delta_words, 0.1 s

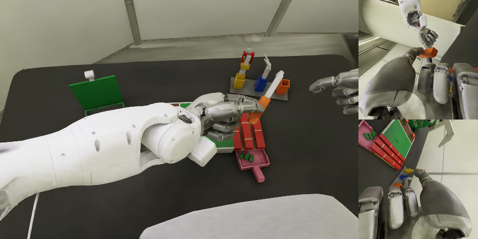R 326 547 355, -83 56 8, -56 -79 -27, 26, tips -49 -73 197, -46 -106 197, -28 -73 100, -8 -77 94, 10 -85 84. L 168 493 276, 99 -9 -10, 13 83 54, 16, tips -46 80 192, -46 105 190, -28 77 99, -7 79 94, 11 86 83. Camera 766, 0 89 45, 100 0 0

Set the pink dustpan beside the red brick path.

R right 0 tipaway 0 open 2t500500500i500500500l500500500 L left 17 down 7 near 4 tipaway 9 cw 7 tipleft 7 close 16t500500500i500500500
